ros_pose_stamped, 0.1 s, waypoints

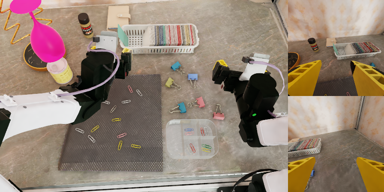R 365 -309 107, 96 -12 -25, -15 -98 -12, 93. L 419 64 140, 93 -17 -32, -18 -98 0, 67. Camera -21 -11 703, 45 -1 -89, -5 -100 -1
right_pose: {position: {x: 0.3648, y: -0.3091, z: 0.1069}, orientation: {x: 0.785, y: -0.097, z: 0.612, w: 0.000}}
right_gripper: {position: 0.0930}
left_pose: {position: {x: 0.4194, y: 0.0641, z: 0.1403}, orientation: {x: 0.808, y: -0.071, z: 0.582, w: 0.053}}
left_gripper: {position: 0.0667}

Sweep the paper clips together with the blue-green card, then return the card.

left_pose: {position: {x: 0.4750, y: 0.0597, z: 0.1491}, orientation: {x: 0.805, y: -0.022, z: 0.592, w: 0.024}}
left_gripper: {position: 0.0658}
